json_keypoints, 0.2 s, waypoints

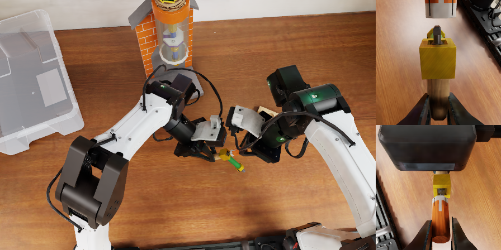R 227 -122 194, -6 46 -88, 90 -36 -25, 16. L 238 -51 119, -46 -63 -62, -89 38 26, 15. Camera 23 29 893, 37 -3 -93, -8 -100 0
{"right": {"points": [233.9, -177.6, 300.5, 211.2, -115.4, 198.8, 243.2, -128.4, 190.0]}, "left": {"points": [292.7, 25.1, 193.7, 222.3, -44.3, 123.5, 253.3, -57.7, 114.4]}}

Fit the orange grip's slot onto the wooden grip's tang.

{"right": {"points": [233.9, -178.7, 299.6, 218.2, -119.9, 195.7, 236.2, -127.3, 190.8]}, "left": {"points": [292.2, 25.4, 194.5, 228.9, -47.2, 122.3, 246.6, -54.8, 117.2]}}
